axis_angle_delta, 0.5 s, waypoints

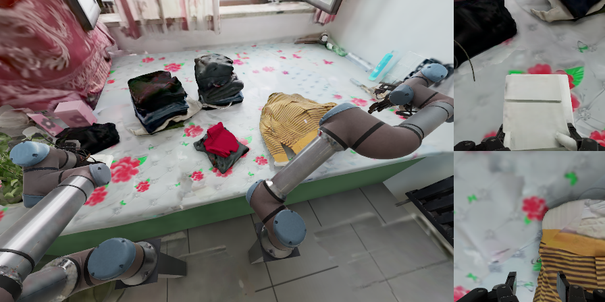R 530 -1025 223, 36 -12 -92, -2 99 -13, 51. L 388 493 180, 40 7 -91, -3 -100 -9, 68. Camera -110 -63 844, 61 -9 -79, -15 -99 0

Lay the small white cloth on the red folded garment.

right position: 0.0 0.0 0.0; gripper: 5.1
left position: 16.6 -22.4 1.0; rotation: -0.01 0.00 -1.00 29.1; gripper: 2.9
